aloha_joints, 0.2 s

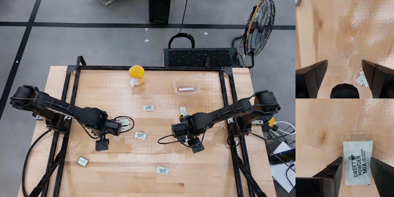R joints 11 95 51 -46 -1 -9, -49 -207 32, -1 0 -100, 94 34 -1, 33. L joints -11 88 56 -58 1 -20, -56 217 79, -1 0 -100, 99 15 -1, 60. Camera -291 -1 1050, 41 1 -91, 2 -100 0
[-0.193, 1.537, 0.976, -1.011, 0.009, -0.350, 0.75, 0.197, 1.654, 0.883, -0.797, -0.021, -0.160, 0.41]

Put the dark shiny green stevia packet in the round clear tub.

[-0.490, 1.437, 0.853, -0.986, 0.005, -0.355, 0.76, 0.041, 1.786, 1.097, -0.874, -0.014, -0.226, 0.33]
